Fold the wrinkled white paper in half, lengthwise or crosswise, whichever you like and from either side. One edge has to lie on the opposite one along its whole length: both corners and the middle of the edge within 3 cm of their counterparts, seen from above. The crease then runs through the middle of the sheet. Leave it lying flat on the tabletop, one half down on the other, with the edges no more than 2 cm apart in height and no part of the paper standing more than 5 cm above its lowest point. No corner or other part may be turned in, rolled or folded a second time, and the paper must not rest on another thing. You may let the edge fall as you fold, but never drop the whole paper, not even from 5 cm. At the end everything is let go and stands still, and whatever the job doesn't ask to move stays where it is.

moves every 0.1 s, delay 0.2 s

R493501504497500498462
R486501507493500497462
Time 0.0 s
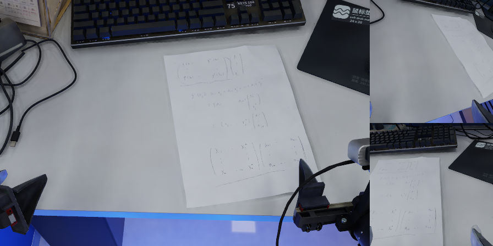C558 R548629319480531593598515516088 L453637315553537576580448470088

R476496514491502497476
R470493519489503496495
R478494516493503498500
R479497515492503498500
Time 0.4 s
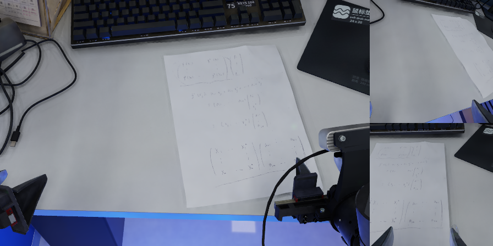C558 R542632322482546587598509516051 L453637315553537576580448470088

R475503516488503495500
R478502513491502496500
R480505511490503496500
R476508514487503494500
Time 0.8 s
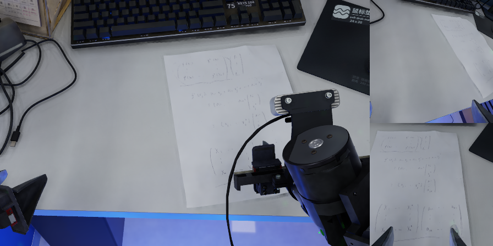C558 R533632327486559579599505513050 L453637315553537576580448470088

R480507511489502495500
R480510509489501495500
R476512511486501494500
R479510509488501495500
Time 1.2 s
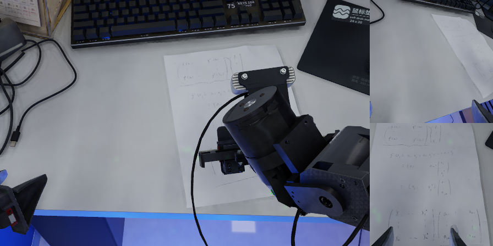C558 R524635333493571570599500511050 L453637315553537576580448470088

R480511508488501495500
R477514510486502493500
R479513509488501494500
R481514507488501494500
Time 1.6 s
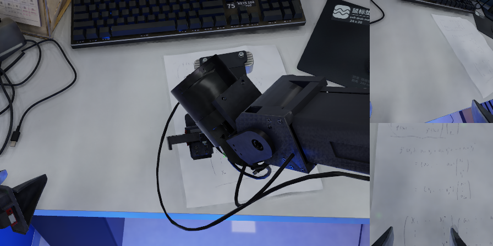C558 R513640339499583556599494510050 L453637315553537576580448470088

R480515508487501494500
R480515507488501494500
R492508502492501496500
R495506501494501496500
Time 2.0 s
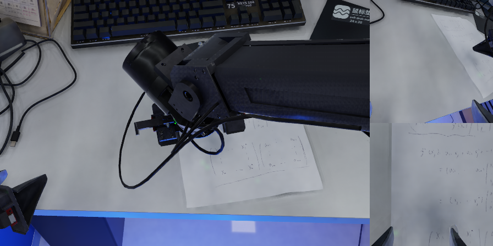C558 R504646343505590543599489510050 L453637315553537576580448470088

R492506503494501496500
R492508503493501497500
R495506501494501497500
R496503501495501497500
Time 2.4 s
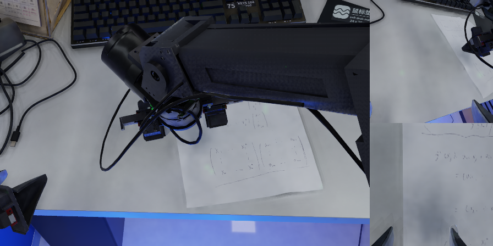C558 R501649345509593536598486511050 L453637315553537576580448470088

R497503500496501497500
R498503500496500498500
R498503500496500498500
R497502501496500498500
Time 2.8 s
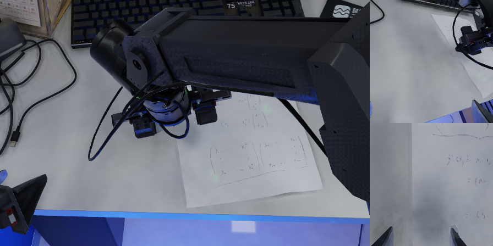C558 R498651346511594532598485511050 L453637315553537576580448470088

R499501499497500498500
R502500498
R503499498
R502499498
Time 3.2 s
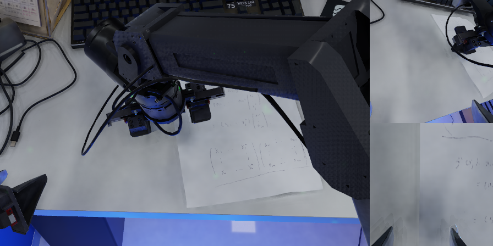C558 R497652346512595529598484511050 L453637315553537576580448470088

R502498498
R502498499
R502499499
hold
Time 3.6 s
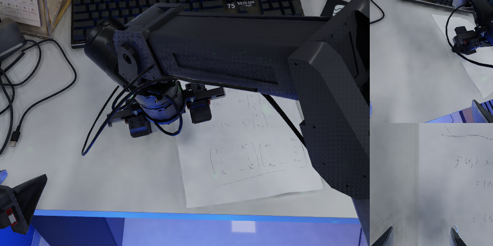C558 R497652346512595529598484511050 L453637315553537576580448470088

hold
R501504501500500499494
R501507502500500500494
R501509503500500500489
R501509504501500500489
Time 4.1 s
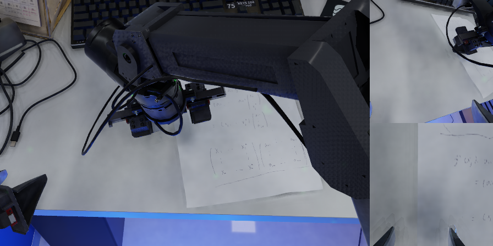C558 R497653346513595528598483511045 L453637315553537576580448470088

R500506502501500500489
R499507502500500500489
R500507503500500500489
R500507503501500500489
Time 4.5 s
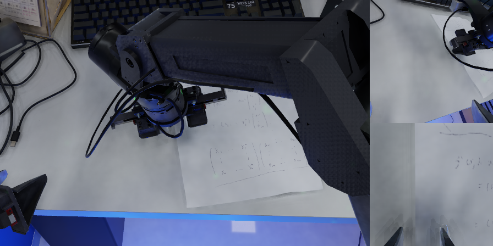C558 R498655347513595528598484511031 L453637315553537576580448470088

R499504502501500501489
R500503500500500500489
R501503500500500499491
R501502499500499499493
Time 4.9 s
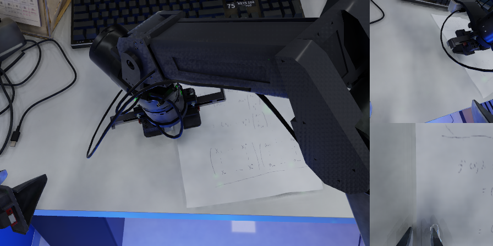C558 R498656348512595529598484510013 L453637315553537576580448470088

R501502499500499499495
R501502500500500499495
R501502500500500500495
R501502500500500499504
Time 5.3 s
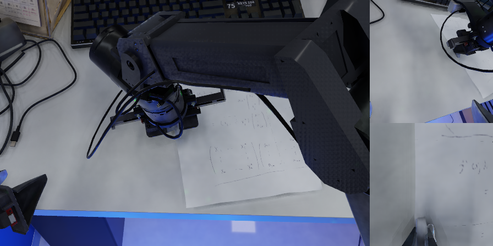C558 R498656347512595529598484510009 L453637315553537576580448470088

hold
hold
hold
R500499500499500506490 L506499503502505501500
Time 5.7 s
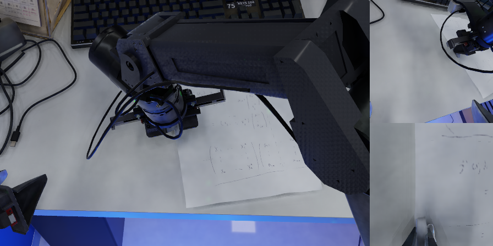C558 R498656347513595529598484510009 L453637315553537576580448470088

R500496500498499512492 L512497507504510503500
R499493499496499519492 L521494511507514503500
R498489499495498522492 L525490514510515503500
R496485500496498523492 L528487517512516502500
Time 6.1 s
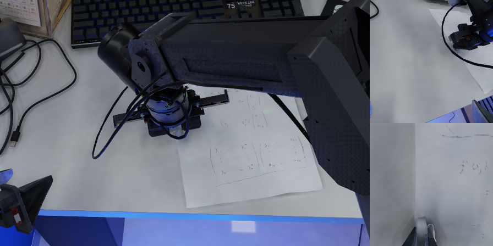C558 R498656347504596528599493510009 L455640316557539572579450465088

R495482502498498524492 L529487517512516503500
R493479503499498525492 L532489518512517503500
R493477504499498526492 L532492518511517503500
R495475504498498526492 L533494518511517503500
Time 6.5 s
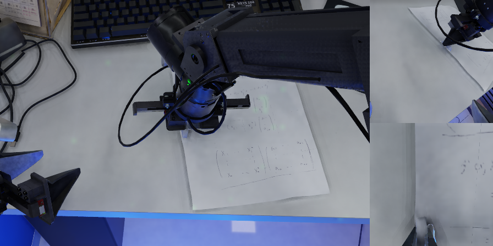C558 R500654346479595521598519509009 L464640321567538564574458447088

R496474504498497526492 L534495518511517503500
R497474504499497526492 L535497518510517503500
R498474503499497525492 L535498518509518503500
R496479502501498517492 L522498509506512502500
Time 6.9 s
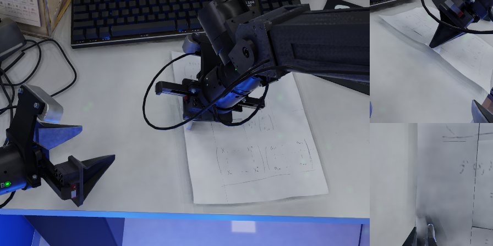C558 R501649347453586517588547506009 L475640328578535552563467429088

R497479502501498517492 L522500508506512503500
R500478502500497521492 L528504512506514504500
R500480504500498517492 L523503509505511503500
R501479504500498517492 L523504508505512503500
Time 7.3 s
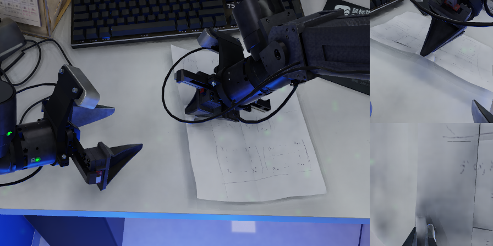C558 R502645347435574515576565504009 L485640333584534542551475418088

R500478501500497520492 L529505512505514503500
R501480501500497518492 L523504509504512503500
R502481503500498517492 L523505508504512503500
R502482502500497518492 L525505510505512503500
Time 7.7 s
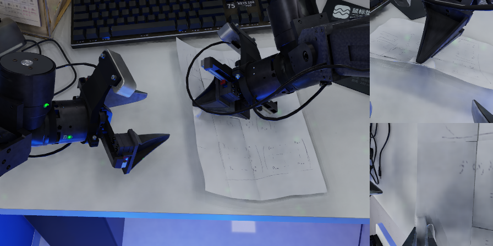C558 R505640348420559514560580501009 L494642339588535531539483409088

R503484500499497517492 L525505509505512503500
R501486501500498511492 L514503502502508502500
R499487500501498510492 L511503501502507502500
R499488500501498510492 L512503503502507501500
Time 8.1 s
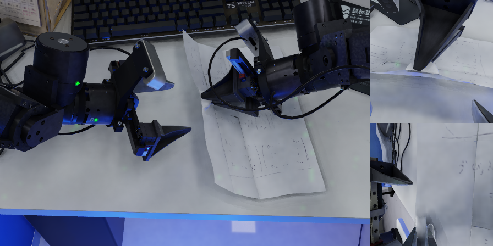C558 R507638349412546512546589499009 L502644344590537523529489405088

R500488500500498510492 L513503503502507501500
R501488501501498509492 L511502501501507501500
R500489500501498508492 L509501500501506501500
R499490500501498507492 L508501500501505501500
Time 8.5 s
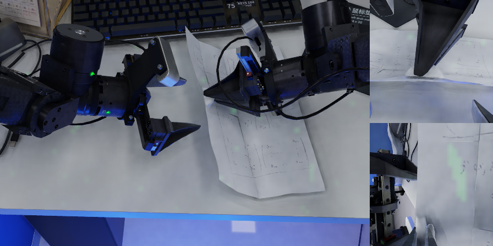C558 R508636349408539511539592498009 L506646346591538518523492403088

R499490500501498507492 L508501500501505500500
R500489499501498507492 L508501500501505500500
R500489499501498507492 L508501499500505500500
R499490499502498506492 L505500498500504500500
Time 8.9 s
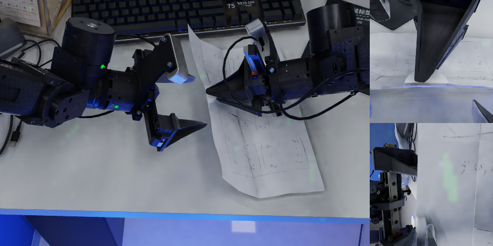C558 R508636349407534511534594497009 L508647348591539515519494402088

R498491499502498504492 L503499496
R497491499502498503492 L501499496
R497491499502498503492 L501499497
R498491500502498503492 L501499497
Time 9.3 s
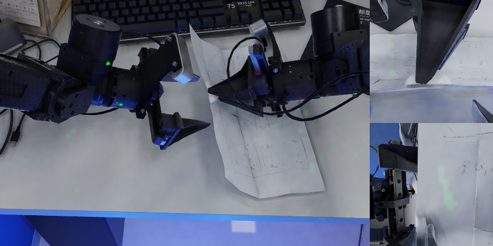C558 R509636349406532511532595497009 L509647348591539514517494402088

R498493500502498503492 L502499497
R499495500 L501499498
R499497501
R500498501
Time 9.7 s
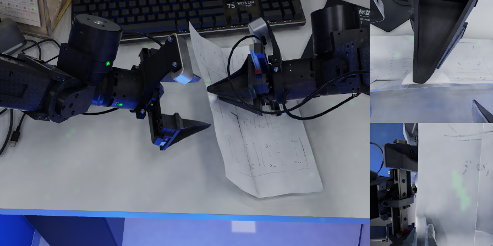C558 R508634349405530510530596498009 L509647347591539513516494401088

hold
hold
hold
hold
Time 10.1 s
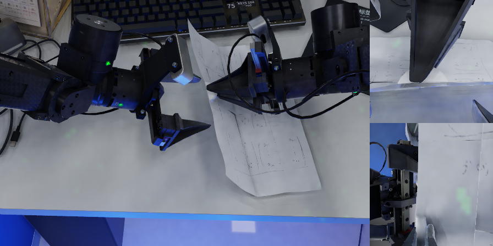C558 R508634349405529510529596499009 L509647347591539512516494401088

hold
R504499500499500500540 L505497501
R508499501499500500540 L509495501
R520497503500500497540 L517493502
R531495504501500494540 L521494504
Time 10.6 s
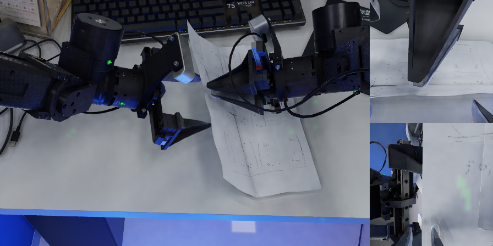C558 R509633350405529510529596499038 L511645347592538511514495401088

R524497500500500495536 L514498505
R524497498499499493521 L513501505
R529496501500499491506 L516503506499497501500
R536496502500500490500 L520502505
